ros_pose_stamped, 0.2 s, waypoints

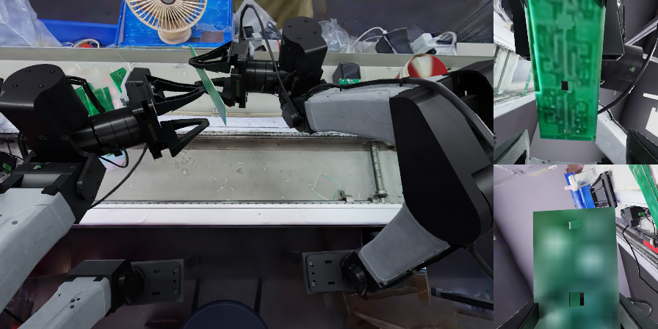R 366 69 300, 14 99 -5, -30 -1 -95, 46. L 270 65 338, 34 -93 -13, 31 -2 95, 63. Camera 65 10 684, 30 -5 -95, -5 -100 3
right_pose: {position: {x: 0.3656, y: 0.0688, z: 0.2999}, orientation: {x: -0.709, y: 0.159, z: 0.056, w: 0.685}}
right_gripper: {position: 0.0458}
left_pose: {position: {x: 0.2699, y: 0.0652, z: 0.3380}, orientation: {x: 0.713, y: 0.235, z: 0.021, w: 0.660}}
left_gripper: {position: 0.0633}

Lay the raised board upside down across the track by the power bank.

right_pose: {position: {x: 0.3606, y: 0.0583, z: 0.2936}, orientation: {x: -0.722, y: 0.159, z: 0.053, w: 0.671}}
right_gripper: {position: 0.0348}
left_pose: {position: {x: 0.2512, y: 0.0995, z: 0.3387}, orientation: {x: 0.757, y: 0.226, z: 0.005, w: 0.613}}
left_gripper: {position: 0.0640}
